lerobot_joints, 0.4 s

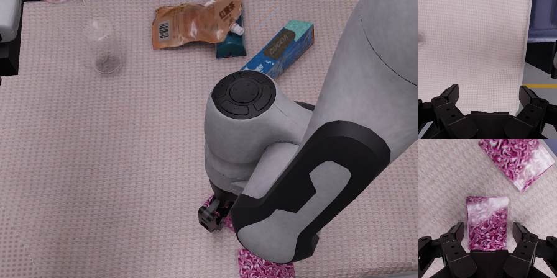R joints 6 15 23 -156 -28 169 148, 313 -29 18, -1 0 -100, -68 74 1, 69. L joints 0 -41 0 -153 0 113 46, 334 255 322, 2 0 -100, -100 1 -2, 85. Camera 5 44 815, 48 -6 -87, -11 -99 0
{"right_j1.pos": 5.8, "right_j2.pos": 15.0, "right_j3.pos": 22.7, "right_j4.pos": -156.2, "right_j5.pos": -28.3, "right_j6.pos": 168.5, "right_j7.pos": 147.9, "right_grip.pos": 81, "left_j1.pos": 0.5, "left_j2.pos": -41.4, "left_j3.pos": 0.1, "left_j4.pos": -153.1, "left_j5.pos": 0.4, "left_j6.pos": 113.0, "left_j7.pos": 45.9, "left_grip.pos": 100}

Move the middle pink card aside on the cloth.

{"right_j1.pos": 5.8, "right_j2.pos": 15.1, "right_j3.pos": 22.6, "right_j4.pos": -156.1, "right_j5.pos": -28.3, "right_j6.pos": 168.5, "right_j7.pos": 147.9, "right_grip.pos": 78, "left_j1.pos": 0.5, "left_j2.pos": -41.4, "left_j3.pos": 0.1, "left_j4.pos": -153.1, "left_j5.pos": 0.4, "left_j6.pos": 113.0, "left_j7.pos": 45.9, "left_grip.pos": 100}
